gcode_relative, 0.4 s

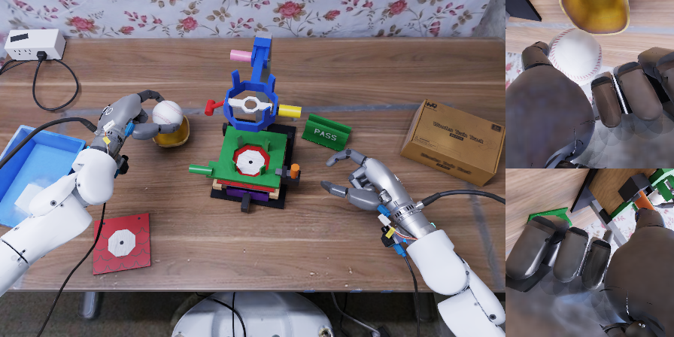R 506 -170 129, 29 85 -44, -93 36 7, 38, tips -49 -136 236, -47 -185 236, -19 -143 134, -1 -140 129, 18 -149 122. L 679 184 109, 31 -55 -78, 87 49 0, 65, tips -67 128 229, -69 209 228, -29 149 127, -8 150 123, 8 157 114. Camera 149 -4 863, 46 -1 -89, -4 -100 -1

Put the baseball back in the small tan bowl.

T1 G91 G1 X0.0 Y0.0 Z0.0 A0.0 B0.0 C0.0 S40.3
T2 G91 G1 X3.5 Y4.2 Z-16.3 A0.5 B0.1 C1.3 S50.1
